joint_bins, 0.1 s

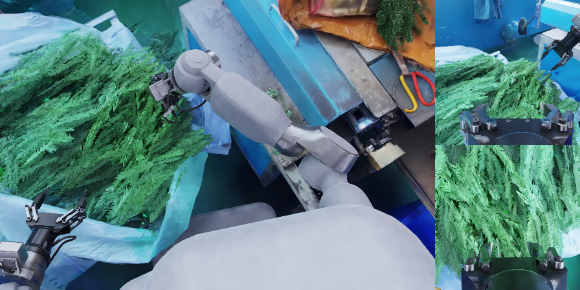R joints -20 80 -21 69 -39 -13 -63, 568 92 -17, 25 40 -88, 86 32 39, 59. L joints 120 -70 -69 -136 -27 30 29, 299 324 142, 78 -22 -58, -27 -96 0, 88. Camera 113 -4 1009, 25 -5 -97, -20 -98 0

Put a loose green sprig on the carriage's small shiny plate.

131 128 124 124 134 130 132 169 128 128 128 128 128 128 128 255
